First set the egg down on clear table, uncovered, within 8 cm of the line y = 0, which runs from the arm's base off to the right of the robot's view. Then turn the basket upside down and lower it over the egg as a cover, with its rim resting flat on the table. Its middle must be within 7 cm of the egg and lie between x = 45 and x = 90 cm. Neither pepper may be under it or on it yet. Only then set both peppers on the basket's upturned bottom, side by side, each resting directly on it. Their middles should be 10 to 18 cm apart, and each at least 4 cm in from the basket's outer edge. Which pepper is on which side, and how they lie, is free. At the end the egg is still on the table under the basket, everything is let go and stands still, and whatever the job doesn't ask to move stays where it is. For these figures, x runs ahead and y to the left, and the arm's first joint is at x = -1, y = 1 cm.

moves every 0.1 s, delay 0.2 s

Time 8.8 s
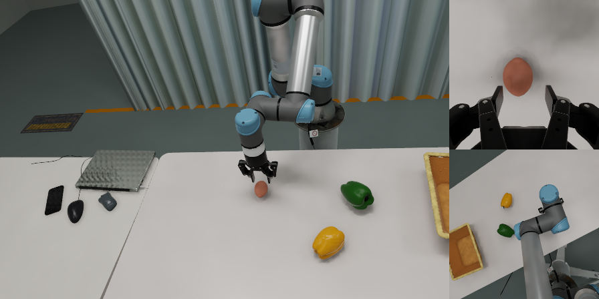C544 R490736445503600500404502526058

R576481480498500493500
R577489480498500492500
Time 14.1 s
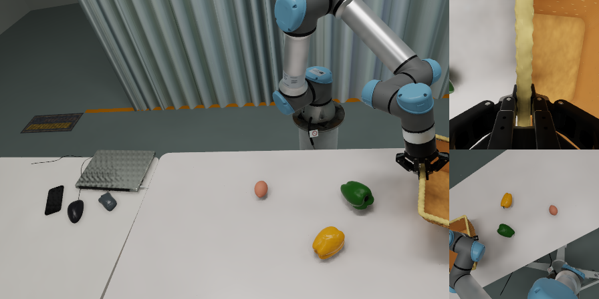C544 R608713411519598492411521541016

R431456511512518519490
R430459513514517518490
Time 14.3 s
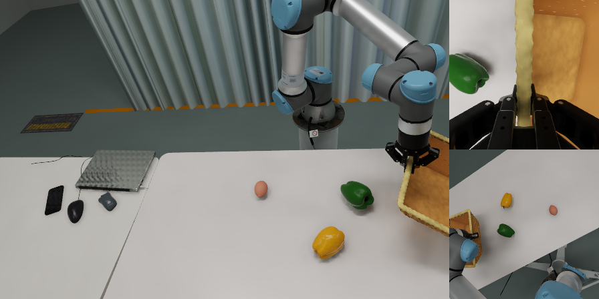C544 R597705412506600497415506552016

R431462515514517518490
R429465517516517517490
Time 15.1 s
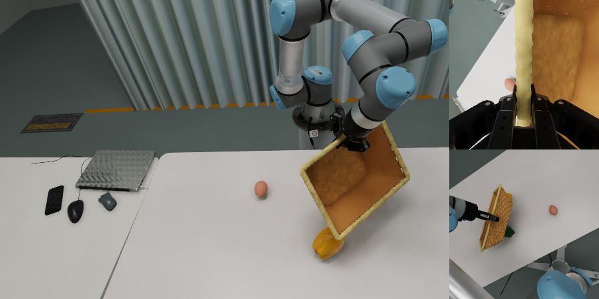C544 R546679425472587542451450572016

R427495533526518512490
R429502535529519511490
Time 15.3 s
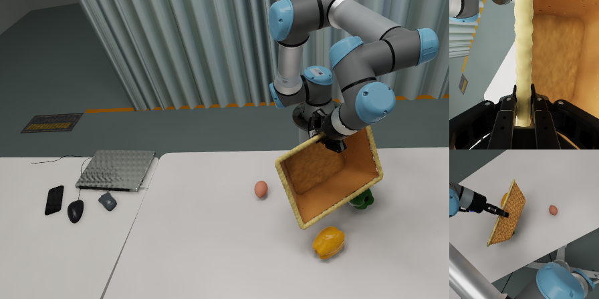C544 R533676431471577556464436568016

R431506536531519510490
R437515536533518509490
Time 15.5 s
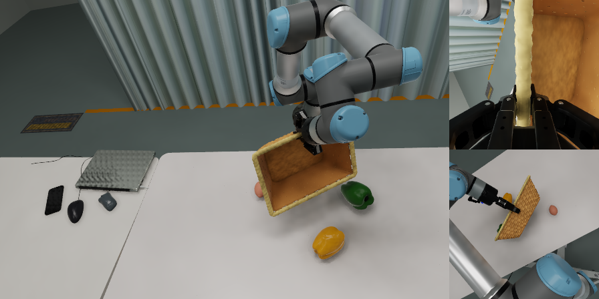C544 R519675437473564572477423560016

R441521535534516507490
R453536529534512506490
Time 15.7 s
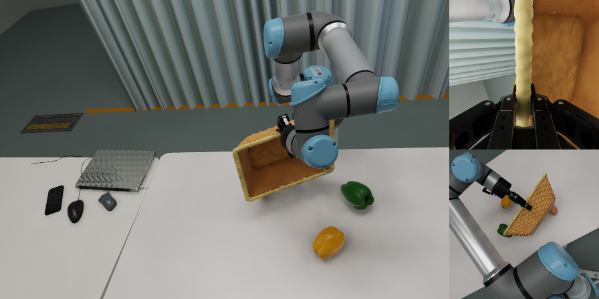C544 R507676443479547586488412546016

R461546524533508505490
R477550514527504503490
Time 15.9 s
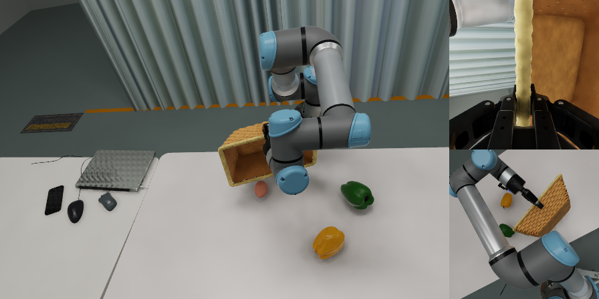C544 R497680450486527595496404527016

R487545508521501502490
R497532502512500501490
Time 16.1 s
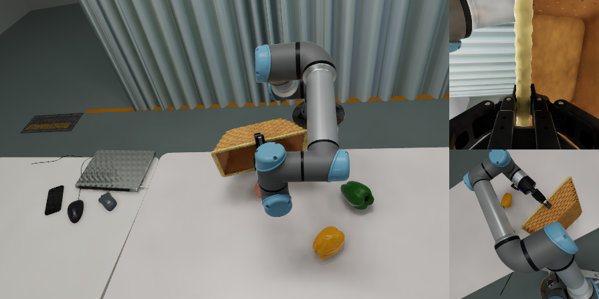C544 R491689453490507599499400507016

R499522501507500501490
R500510500
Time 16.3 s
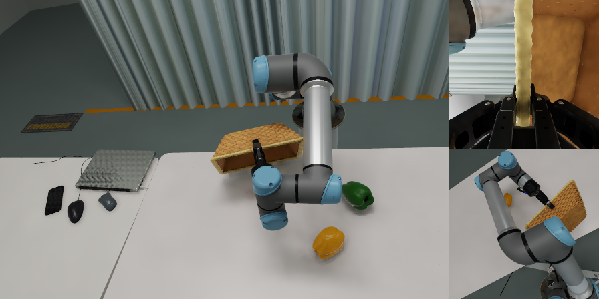C544 R489696454490495599500400495016

R499505500
R499501501
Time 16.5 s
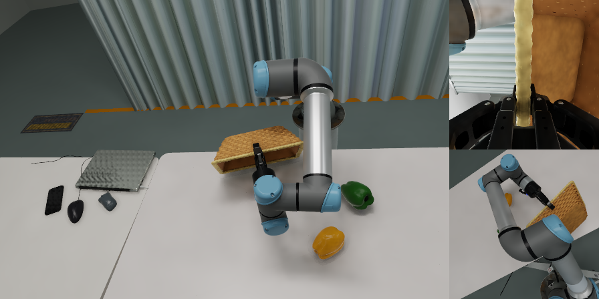C544 R489700455490492599501400492016

hold
hold
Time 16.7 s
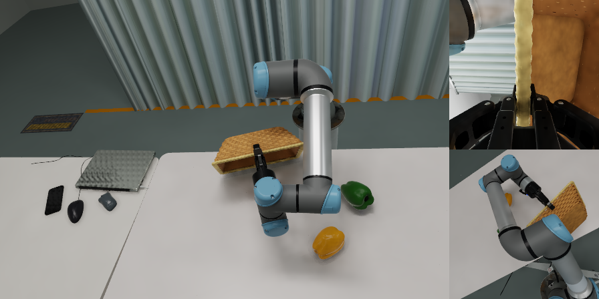C544 R489700455490492599501400492016

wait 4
R500504500
R500508500
R500511497
R501511494
R502511487
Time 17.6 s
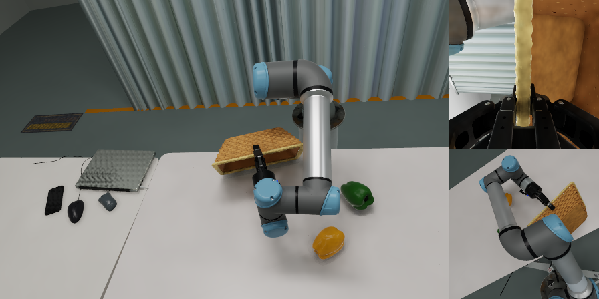C544 R489702455490491599501400491016

R503512483
R503517475
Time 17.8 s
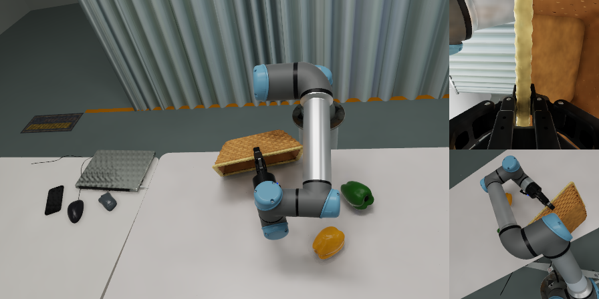C544 R489704454490491599501400491016

R503523471
R504530468497500500483
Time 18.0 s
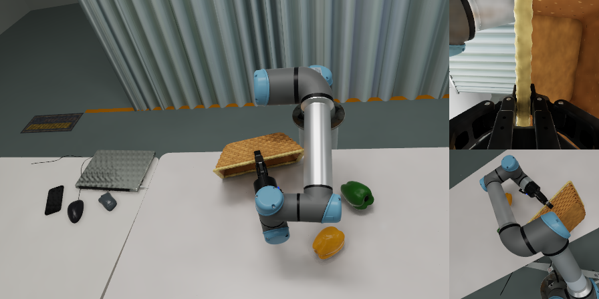C544 R489706450491491599501400491017

R504533468495500499481
R504537469494500499479
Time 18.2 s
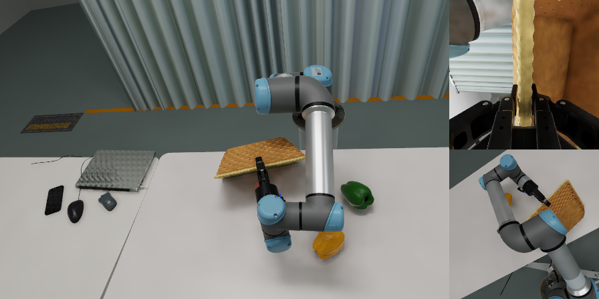C544 R490710445491491599501400491021

R503539470494499499476
R503540474494499500474
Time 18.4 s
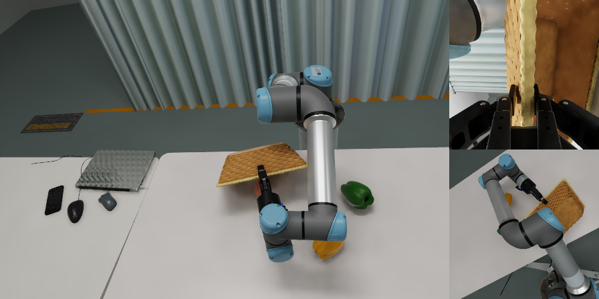C544 R490715440491494599500400494026

R503541475493500500471
R503541477490500499508
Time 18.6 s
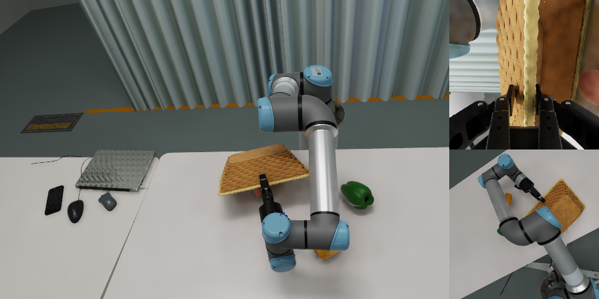C544 R491722435490497599500400497030

R503541478487500498506
R503536481484500498508
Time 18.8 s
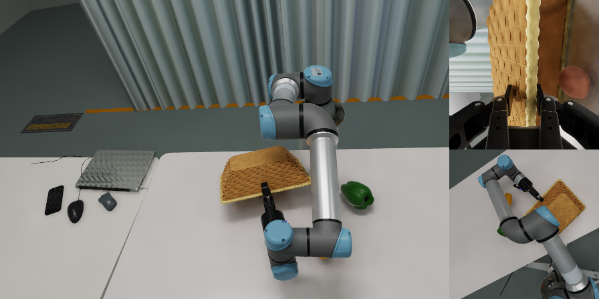C544 R491729430490502600500400502034

R503533483482500498506
R503525486480500498500
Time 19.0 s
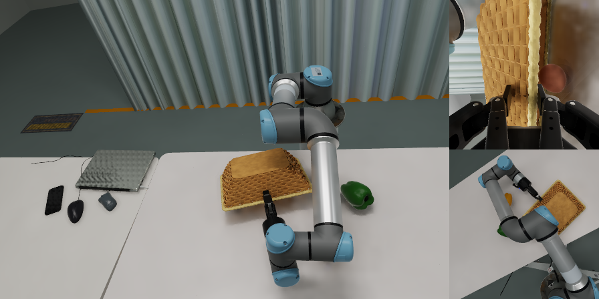C544 R491737427490510599499401510037

R502519487478499498500
R502512489480500498500
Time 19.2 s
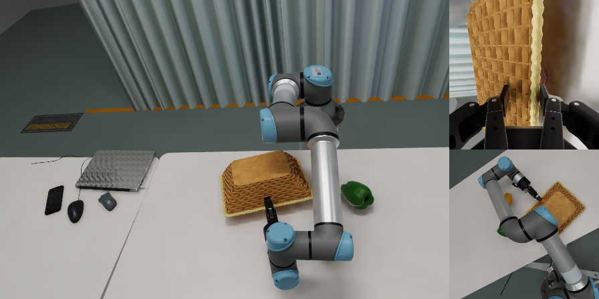C544 R492743424491521597498402521042

R502507491483500498500
R502501491488500499500
